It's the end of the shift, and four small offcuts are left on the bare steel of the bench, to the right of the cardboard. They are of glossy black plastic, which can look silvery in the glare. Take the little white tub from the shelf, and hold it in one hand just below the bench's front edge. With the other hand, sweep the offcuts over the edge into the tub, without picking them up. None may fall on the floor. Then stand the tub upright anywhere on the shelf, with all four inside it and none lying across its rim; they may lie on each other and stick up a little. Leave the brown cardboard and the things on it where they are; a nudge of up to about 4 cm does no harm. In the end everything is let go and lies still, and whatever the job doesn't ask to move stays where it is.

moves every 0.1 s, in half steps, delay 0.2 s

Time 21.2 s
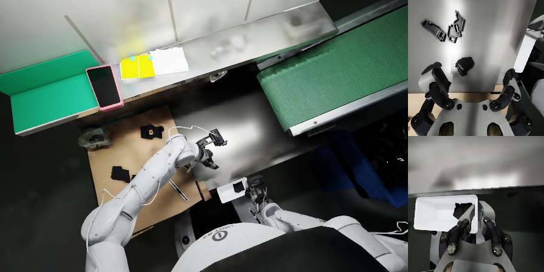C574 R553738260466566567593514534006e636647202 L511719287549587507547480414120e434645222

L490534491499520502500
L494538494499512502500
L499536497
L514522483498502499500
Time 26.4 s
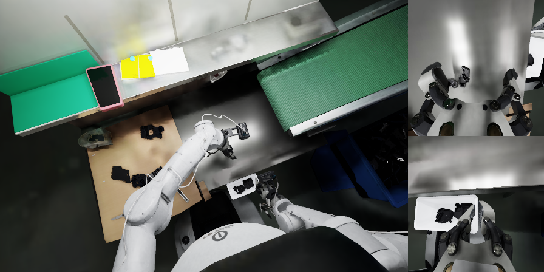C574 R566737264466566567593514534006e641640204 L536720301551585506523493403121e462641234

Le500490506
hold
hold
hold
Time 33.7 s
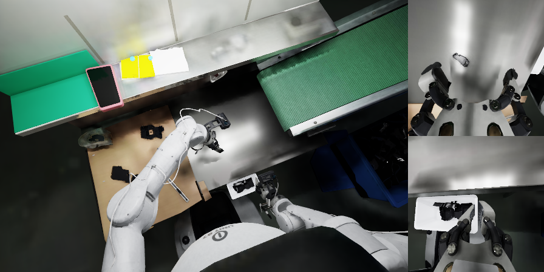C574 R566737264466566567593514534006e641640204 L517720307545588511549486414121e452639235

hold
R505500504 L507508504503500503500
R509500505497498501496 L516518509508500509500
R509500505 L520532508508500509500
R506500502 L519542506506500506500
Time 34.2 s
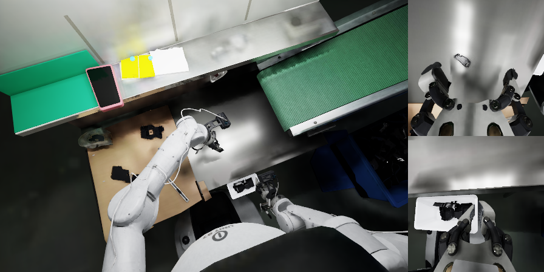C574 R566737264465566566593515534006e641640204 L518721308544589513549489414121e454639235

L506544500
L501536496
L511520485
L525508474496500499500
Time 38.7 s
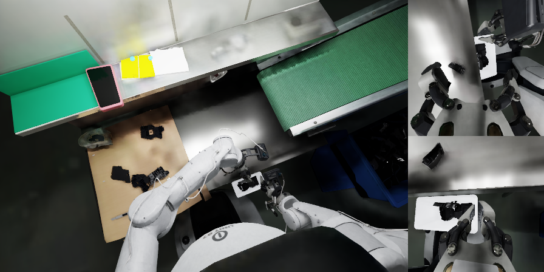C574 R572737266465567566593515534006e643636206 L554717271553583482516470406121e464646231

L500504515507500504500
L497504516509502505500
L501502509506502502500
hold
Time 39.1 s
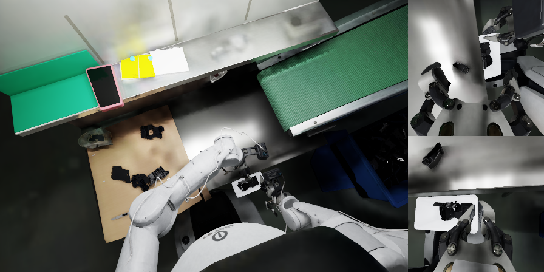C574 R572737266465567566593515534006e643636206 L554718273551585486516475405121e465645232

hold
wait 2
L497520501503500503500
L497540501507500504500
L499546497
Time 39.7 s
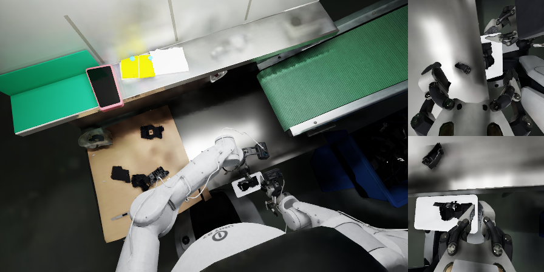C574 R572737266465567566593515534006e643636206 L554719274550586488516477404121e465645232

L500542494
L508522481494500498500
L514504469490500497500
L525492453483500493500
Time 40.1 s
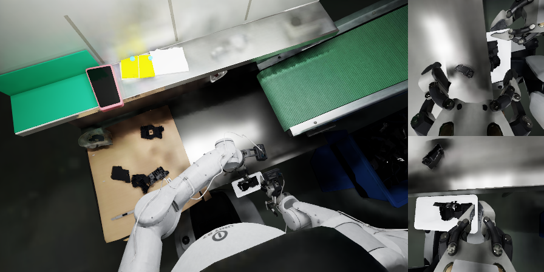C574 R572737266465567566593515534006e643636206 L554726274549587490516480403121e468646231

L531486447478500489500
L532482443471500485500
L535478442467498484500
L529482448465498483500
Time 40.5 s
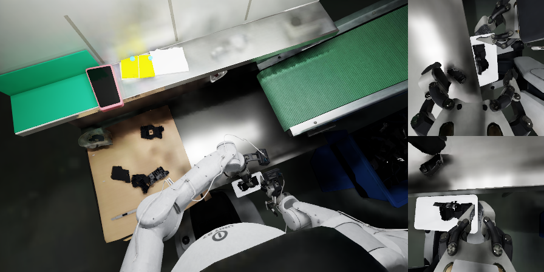C574 R572737266465567566593515534006e643636206 L558725265554582479514467407121e469648229

L528482450465500483500
L523486461471498487500
L520488469474498488500
L497482489492500498500
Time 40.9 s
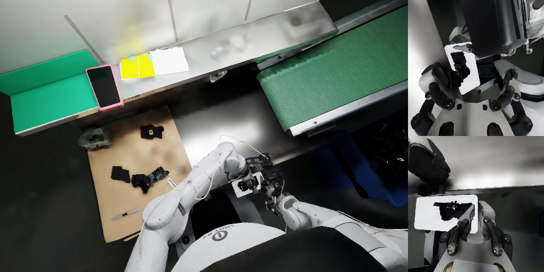C574 R572737266465567566593515534006e643636206 L564721255562568461509445417121e472650227

L474478509511498505500
L450472514520498504500
L434472509520498502500
L439476506516498501500
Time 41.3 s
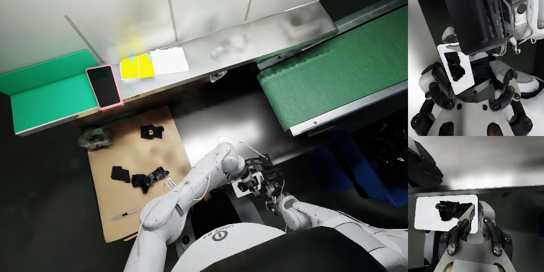C574 R572737266465567566593515534006e643636206 L562717253563567461510443419121e469651226

L439480500514498496500
L435482494513496493500
L429488493512494495500
L431488491512494495500
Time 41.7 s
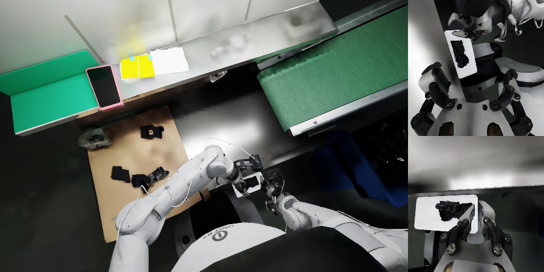C574 R572737266465567566593515534006e643636206 L550713254564571470511453413121e451652223

L430486491513494493500e429510447
L431488491511496493500e436508444
L434488490511496493500
L430488491513494493500
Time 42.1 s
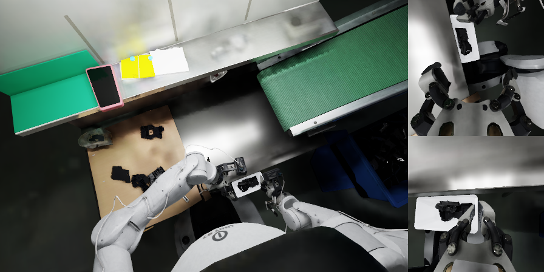C574 R572737266465567566593515534006e643636206 L535711253567571478512460409121e435653214

L430488491510494495500
L430488491510494495500
L429488493512494495500
L430490491512494495500
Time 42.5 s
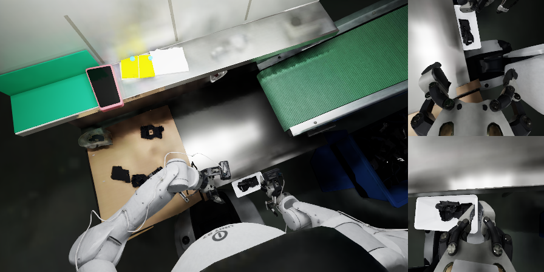C574 R572737266465567566593515534006e643636206 L522709251571569486514467407121e423651204

L431488491512496495500
L428488490510496495500
L429488493510494495500
L429490493512494495500
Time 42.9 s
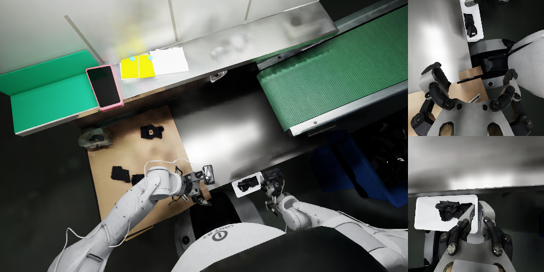C574 R572737266465567566593515534006e643636206 L508707250574567494516475405121e413647193

L431490491512494495500
L438492491509494497500
L456494493505496497500
L466494494505498497500
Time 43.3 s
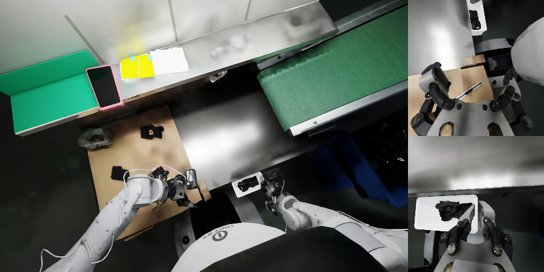C574 R572737266465567566593515534006e643636206 L494705248576565503518482403121e406642183

L470494497505498497500e481470488
L470496497504498499500e480468492
L474498496504498499500
L480498496
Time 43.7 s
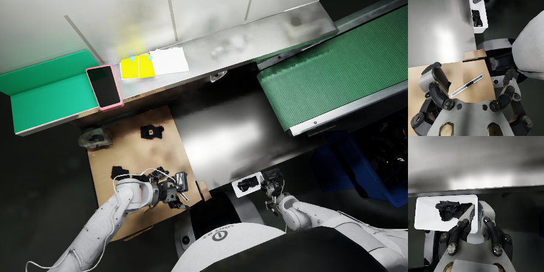C574 R572737266465567566593515534006e643636206 L487703248578563506520485403121e403638178

L485498495
L485498500502498501500
L484498499e487478500
L484498497503498499500e487474500
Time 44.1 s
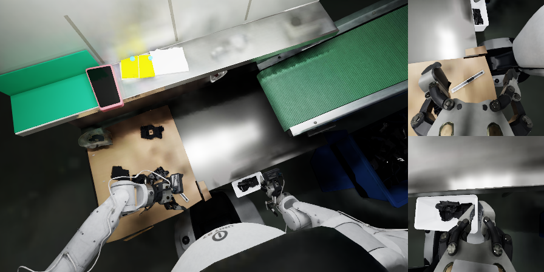C574 R572737266465567566593515534006e643636206 L484703247578562508520487403121e401634176

L486500498
L492500500
hold
hold
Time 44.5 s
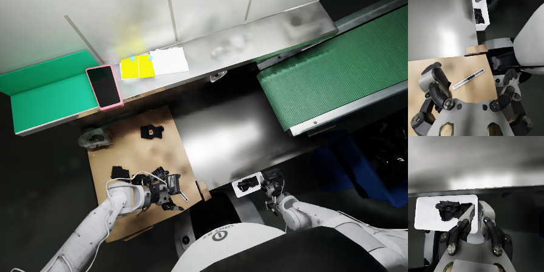C574 R572737266465567566593515534006e644636206 L481702247578561510521488403121e400631176

hold
R503484490
R507470479
R504436480
R502410486
R494392500
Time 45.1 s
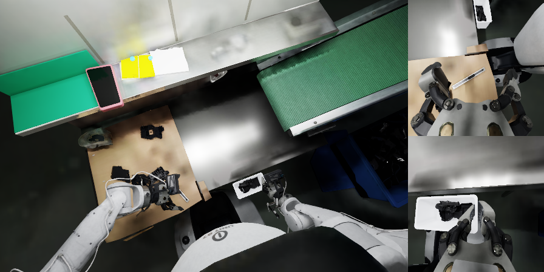C574 R573733264465567566593515534006e645631208 L481703247578562510521488403121e400631176

R492392506e522410532
R484426533e510450516
R482464551
R481478569
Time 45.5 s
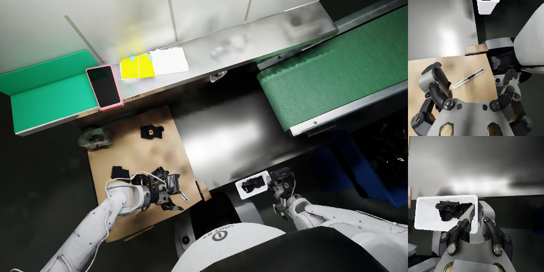C574 R573714266465567566593515534006e650617214 L481703247578562510521488403121e400631176

R474480576
R474484578e495532517
R476488578e492536519
R486492552
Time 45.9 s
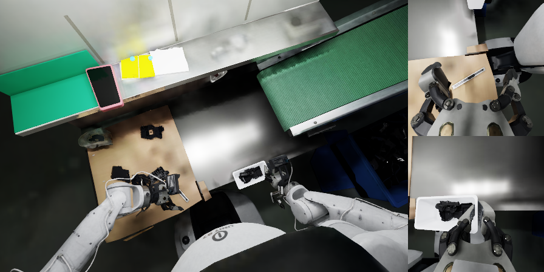C574 R569710278465568565593515534006e650617219 L481703247578562510521488403121e400631176

R486492552
R484496560
R478490577
R484492552
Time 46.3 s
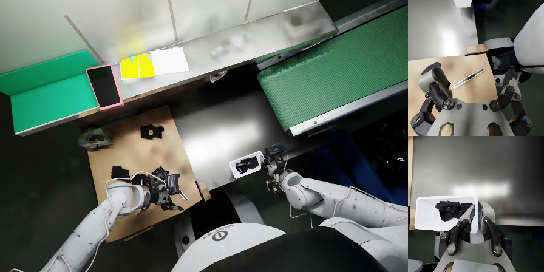C574 R566709289465568565593515534006e649622222 L481703247578562510521488403121e400631176

R486490552
R486490560
R482482578e485540516
R486486552e487530507
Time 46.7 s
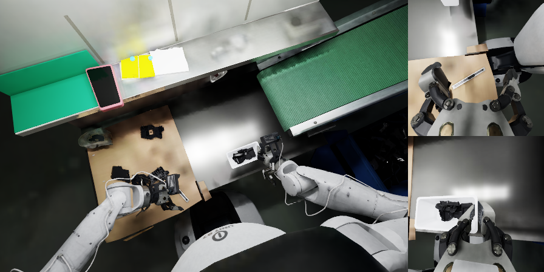C574 R562708300465568565593515534006e647627228 L481703247578562510521488403121e400631176

R489480549
R489476557
R488466574
R491476550
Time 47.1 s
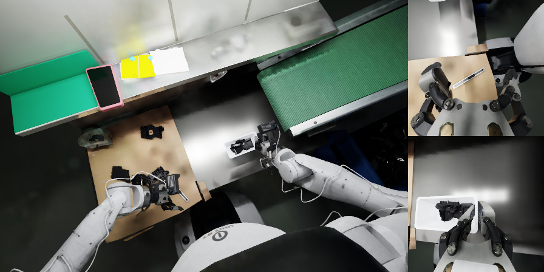C574 R560705311465568565593515535006e645632231 L481703247578562510521488403121e400631176

R494458555
R495442570
R501410586
R507400578
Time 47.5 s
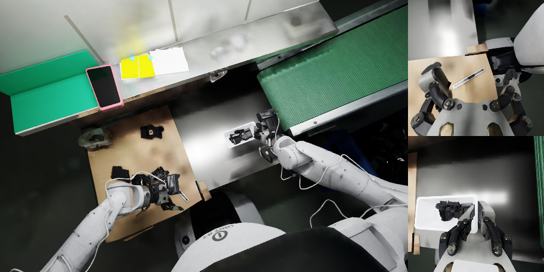C574 R559699322465568564593515534006e643633236 L481703247578562510521488403121e400631176

R516390564
R521388553e505468516
R524386545e507466511
R523386541
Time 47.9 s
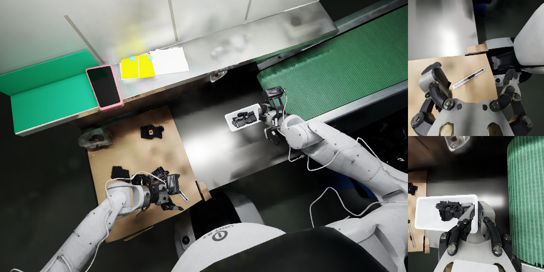C574 R561681335465568565593515534006e643629242 L481703247578562510521488403121e400631176

R526386539
R528386538
R528386538
R527384540
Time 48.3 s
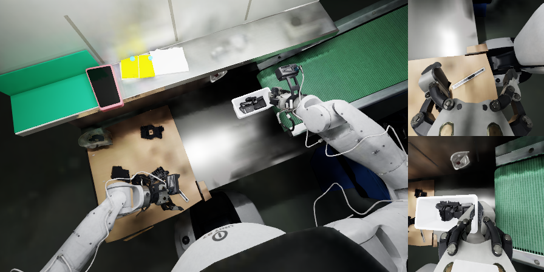C574 R565660342465568565593515535006e644621244 L481703247578562510521488403121e400631176

R528386538
R523426526e491520516
R519428527e474570536
R507412540
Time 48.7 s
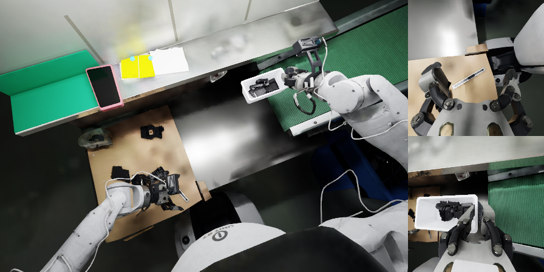C574 R571639348465567566593514535006e644611248 L481703247578562510521488403121e400631176

R517382562506502506496
R510420568505502506496
R503452572
R500476573
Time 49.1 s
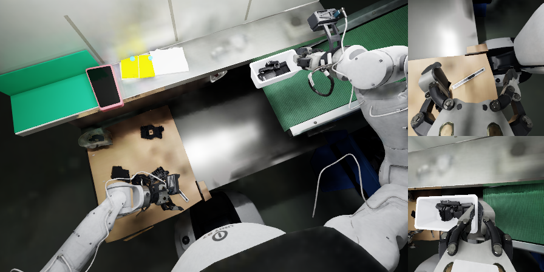C574 R575624356466567566593514534006e636621258 L481703247578562510521488403121e400631176

R498484575
R498492575e459480546
R498498573e460476542
R500496546
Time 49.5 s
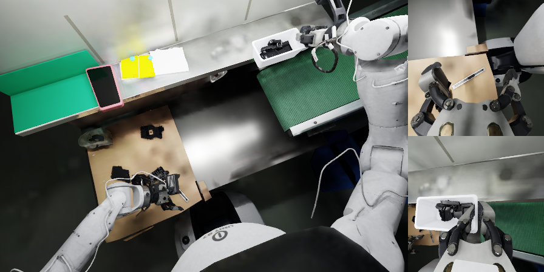C574 R575620371465566566593515534006e626622269 L481703247578562510521488403121e400631176

R498496547
R499498558
R498500560
R497498545
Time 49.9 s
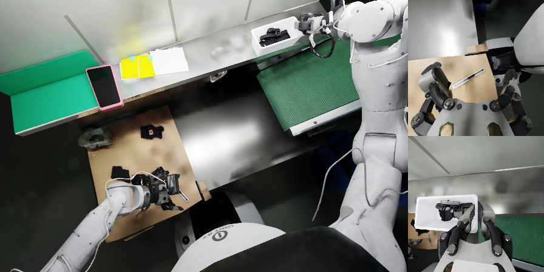C574 R576620382465566566593515534006e619619275 L481703247578562510521488403121e400631176

R498506533e481478515
R498512527e489482509
R500514521
R499510516
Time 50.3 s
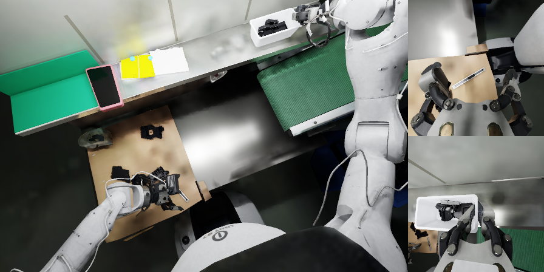C574 R575621391465566566593515534006e613616280 L481702247578562510521488403121e400631176

R496506511
R498508506
R497512503
R497516501
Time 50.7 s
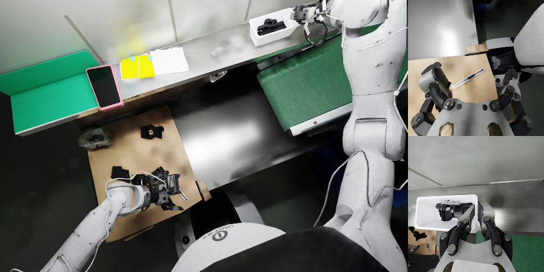C574 R576623394465566566593515534006e611615281 L481702247578562510521488403121e400631176

R497516501
R497510501
R498506499
hold
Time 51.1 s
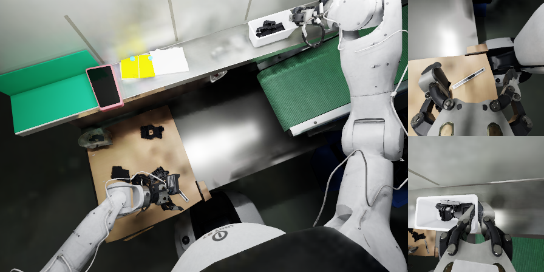C574 R575626394465566566593515534006e611616281 L481702247578562510521488403121e400631176

hold
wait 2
R498498499500498500518
R498500499500500500518
R500500500500500500514
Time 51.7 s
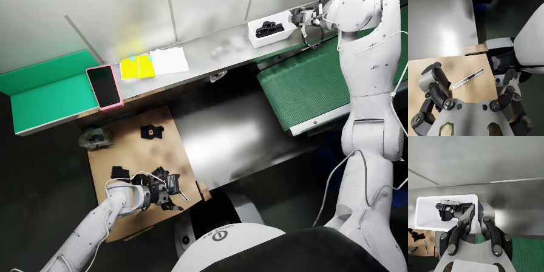C574 R575627394465566566593515534007e611616281 L481702247578562510521488403121e400631176

hold
hold
hold
hold
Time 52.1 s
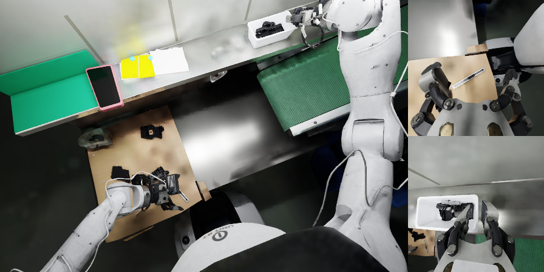C574 R575626394465566566593515534022e611616281 L481702247578562510521488403121e400631176

R506488495
R507474490
R513452479500500500506
R516438469502500501506
R526430451502500501512
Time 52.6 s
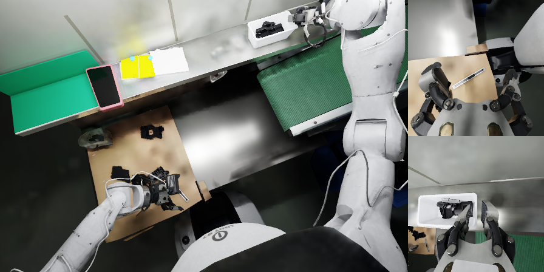C574 R576624392465567565593515534023e613615280 L481702247578562510521488403121e400631176

R530434436502500501509
R529442440502500501510
R524456449502500501506
R511478472e529488480
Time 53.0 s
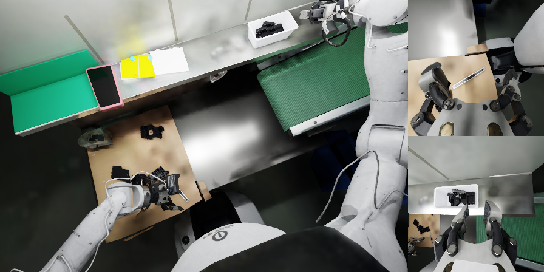C574 R581612382465567566593515534035e619613276 L481702247578562510521488403121e400631176

R505492491e516488488
hold
hold
hold
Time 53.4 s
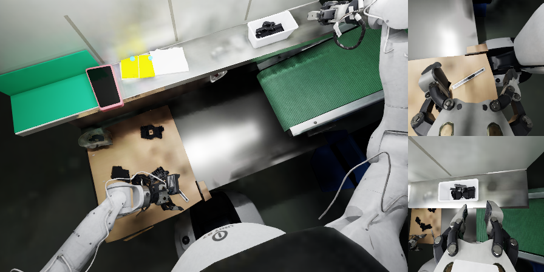C574 R584608377465566566593516534040e624611273 L481702247578562510521488403121e400631176

hold
hold
hold
hold
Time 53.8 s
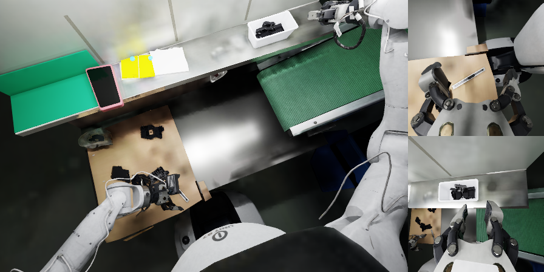C574 R584608377465566566593516534040e624611273 L481702247578562510521488403121e400631176

hold
hold
hold
hold
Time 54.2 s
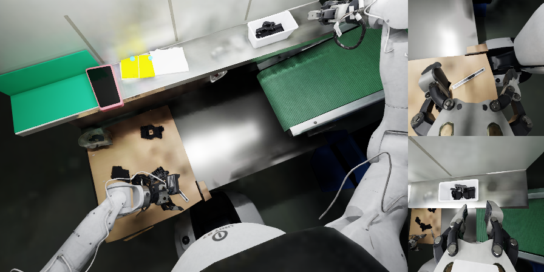C574 R584608377465566566593516534040e624611273 L481702247578562510521488403121e400631176

hold
hold
hold
hold
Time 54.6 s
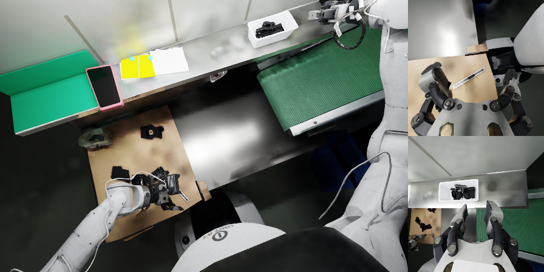C574 R584608377465566566593516534040e624611273 L481702247578562510521488403121e400631176

done
